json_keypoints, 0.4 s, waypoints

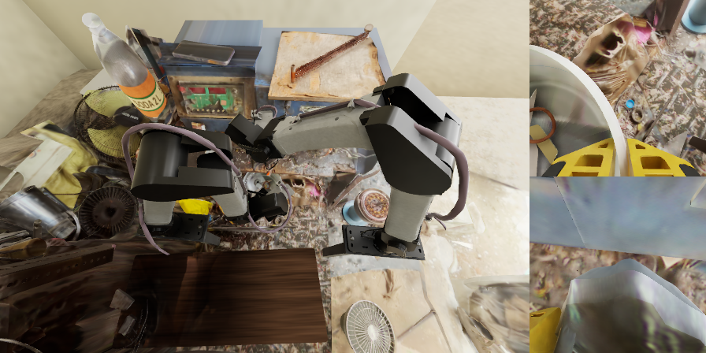R 293 45 79, 69 2 -72, 8 -100 5, 71. L 136 -2 -66, 50 -37 -78, -73 -67 -14, 6. Camera -81 -2 586, 43 7 -90, 8 -100 -4
{"right": {"points": [209.8, 42.3, 165.7, 289.3, 90.1, 77.1, 296.8, -0.4, 81.6]}, "left": {"points": [76.9, 42.6, 27.6, 127.1, -10.7, -68.3, 145.8, 6.5, -64.7]}}

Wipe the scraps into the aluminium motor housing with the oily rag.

{"right": {"points": [222.2, 23.5, 131.4, 296.2, 64.7, 37.8, 304.7, -13.0, 43.1]}, "left": {"points": [80.6, 18.4, 28.4, 129.3, -31.9, -69.5, 144.3, -18.9, -66.8]}}
